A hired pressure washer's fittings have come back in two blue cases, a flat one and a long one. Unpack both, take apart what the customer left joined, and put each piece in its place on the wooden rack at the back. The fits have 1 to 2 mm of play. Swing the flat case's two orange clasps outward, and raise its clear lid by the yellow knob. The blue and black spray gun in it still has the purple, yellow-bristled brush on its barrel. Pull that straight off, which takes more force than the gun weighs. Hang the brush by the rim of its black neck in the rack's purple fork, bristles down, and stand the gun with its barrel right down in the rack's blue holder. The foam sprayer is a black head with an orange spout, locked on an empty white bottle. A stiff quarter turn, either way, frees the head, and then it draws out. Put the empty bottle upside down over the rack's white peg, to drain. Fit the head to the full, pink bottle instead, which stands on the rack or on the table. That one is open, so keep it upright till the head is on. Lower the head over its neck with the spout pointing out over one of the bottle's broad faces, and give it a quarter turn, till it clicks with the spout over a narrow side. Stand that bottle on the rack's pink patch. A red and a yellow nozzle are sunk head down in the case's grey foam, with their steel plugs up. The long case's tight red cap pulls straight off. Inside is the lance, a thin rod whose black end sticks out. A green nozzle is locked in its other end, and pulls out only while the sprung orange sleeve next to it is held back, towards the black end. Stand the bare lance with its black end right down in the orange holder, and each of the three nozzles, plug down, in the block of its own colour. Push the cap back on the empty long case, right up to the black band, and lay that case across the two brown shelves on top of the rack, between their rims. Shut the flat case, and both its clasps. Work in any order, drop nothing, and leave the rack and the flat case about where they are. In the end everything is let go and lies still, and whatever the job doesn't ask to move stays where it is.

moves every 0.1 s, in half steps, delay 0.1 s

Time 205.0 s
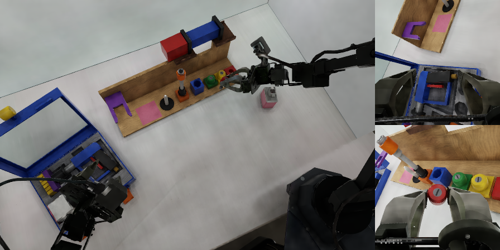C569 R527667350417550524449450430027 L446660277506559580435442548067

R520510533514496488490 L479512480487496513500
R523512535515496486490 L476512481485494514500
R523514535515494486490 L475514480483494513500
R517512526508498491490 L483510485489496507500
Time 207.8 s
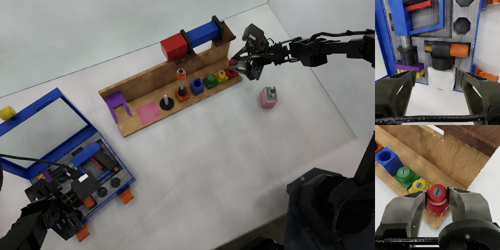C569 R536674371431566530461501408027 L418669259480595525440468573067

L486508496490496497500
L485508498491498495500
L487508499490498494500
L485510498489496491500
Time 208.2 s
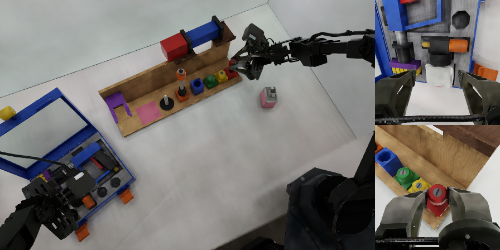C569 R536674371431566530460501408027 L416670258483597519439474575067

L487510499489498491500
L487510499491498492500
L487508499491498492500
L487508499491496492500
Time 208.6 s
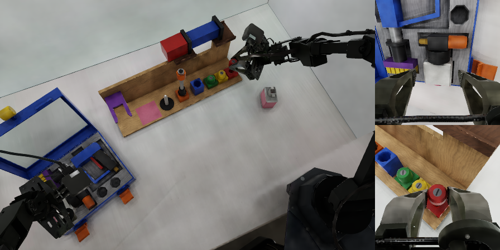C569 R536674371431566530460501408027 L415671257487598513438482576067

L489506498494498494500
L489506498492498493500
L491508499492498490500
L489510498490498489500
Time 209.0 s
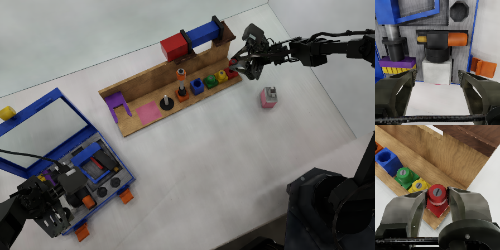C569 R536674371431566530460500408027 L414672257491599508437488576067

L488510500491498488500
L489510498491500488500
L489508498491498488500
L490506501493498491500
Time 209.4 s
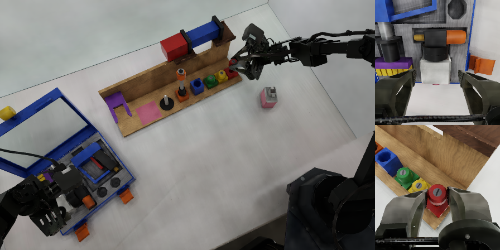C569 R536674371431566530460500408027 L413673256498600503436496577067

L493504503
L495502504
L496502502
L496502502
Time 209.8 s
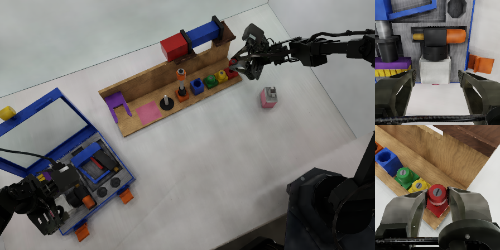C569 R536674371431566530460500408027 L412674256500600501436500577067

L496502502
L496502502
hold
hold
hold
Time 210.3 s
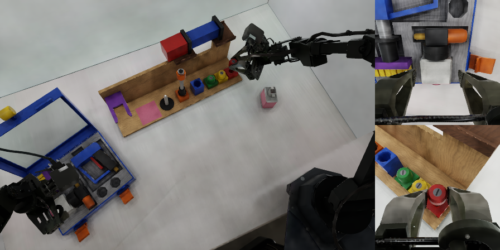C569 R536674371431566530460500408027 L412674256501600500436500577067

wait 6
R500504496 L500504500
R502508492 L498510499
R501508491 L498514499
R502510489 L498518499
R502510489 L499520497
